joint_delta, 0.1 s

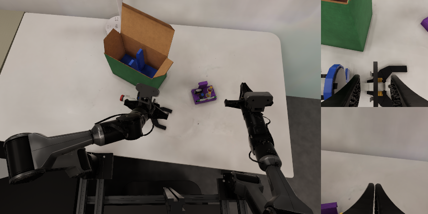R joints -10 63 -20 -22 -30 18, 333 -268 214, 97 13 -21, 13 -99 0, 0. L joints -63 80 -50 38 49 -71, 248 68 157, 61 -14 -78, -23 -97 0, 32. Camera -23 2 878, 34 4 -94, 12 -99 0

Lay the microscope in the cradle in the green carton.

R498498499496500501500 L502507510508487488499
